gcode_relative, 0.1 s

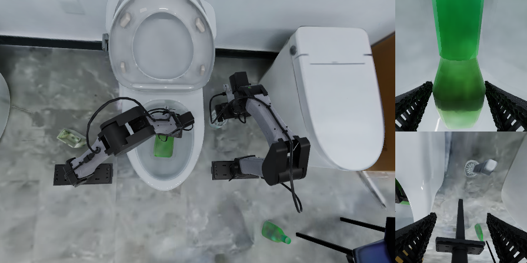R 230 -272 463, -1 -1 -100, 17 -99 1, 93. L 201 -8 280, 13 11 -99, -11 -99 -12, 94. Camera 2 3 1309, 18 -16 -97, -3 -99 16

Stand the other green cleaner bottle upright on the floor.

T1 G91 G1 X0.2 Y0.0 Z-0.6 A0.0 B0.0 C0.0 S93.7
T2 G91 G1 X0.0 Y0.0 Z0.0 A0.0 B0.1 C0.1 S93.7
